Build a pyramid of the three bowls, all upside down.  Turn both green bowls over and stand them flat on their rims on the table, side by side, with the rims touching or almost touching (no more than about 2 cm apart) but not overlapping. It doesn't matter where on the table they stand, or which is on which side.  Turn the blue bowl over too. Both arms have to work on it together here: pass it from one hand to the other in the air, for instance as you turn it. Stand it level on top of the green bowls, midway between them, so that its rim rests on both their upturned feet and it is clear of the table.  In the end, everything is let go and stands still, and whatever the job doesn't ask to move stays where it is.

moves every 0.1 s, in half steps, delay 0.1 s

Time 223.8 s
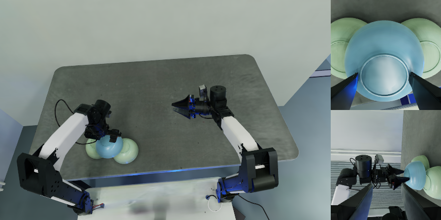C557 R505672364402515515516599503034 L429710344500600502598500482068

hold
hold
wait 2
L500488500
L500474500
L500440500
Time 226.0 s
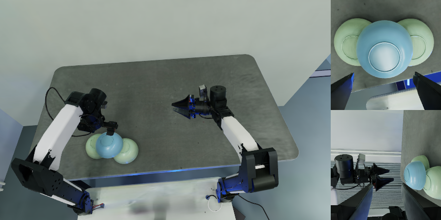C557 R505672364402515515516599503034 L430692344500600503598500482074

hold
hold
hold
hold
hold
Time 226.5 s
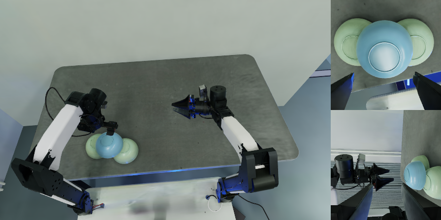C557 R505672364402515515516599503034 L430692344500600503598500482074

done
